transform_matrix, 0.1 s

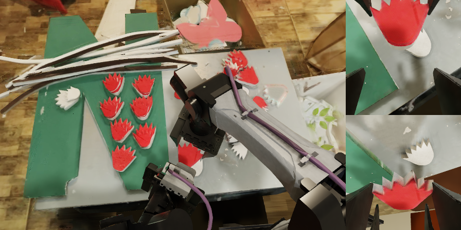R 250 -102 83, -2 2 -100, -50 -87 -1, 72. L 172 -56 77, 75 -44 -50, -52 -85 -3, 86. Camera 105 -42 700, 36 -2 -93, -7 -100 0
right matrix: 0.868 -0.496 -0.016 0.250 -0.495 -0.868 0.022 -0.102 -0.025 -0.011 -1.000 0.083; gripper: 0.072
left matrix: 0.411 -0.520 0.749 0.172 -0.279 -0.854 -0.439 -0.056 0.868 -0.028 -0.496 0.077; gripper: 0.086

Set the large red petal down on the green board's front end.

right matrix: 0.874 -0.487 -0.008 0.245 -0.487 -0.874 -0.001 -0.097 -0.007 0.005 -1.000 0.079; gripper: 0.065
left matrix: 0.405 -0.511 0.758 0.175 -0.266 -0.859 -0.437 -0.057 0.875 -0.025 -0.484 0.081
